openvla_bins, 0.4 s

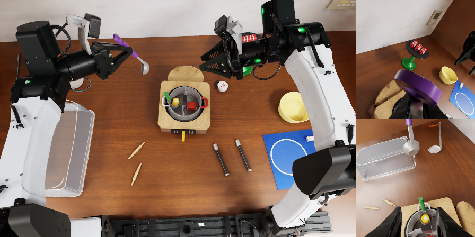R 70 -144 577, -91 8 40, 17 -82 54, 33. L -128 -168 556, 80 -42 44, 60 44 -67, 11. Camera 796, 0 -36 -93

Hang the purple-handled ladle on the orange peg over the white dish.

159 144 143 120 154 131 90 101 131 154 118 107 109 0
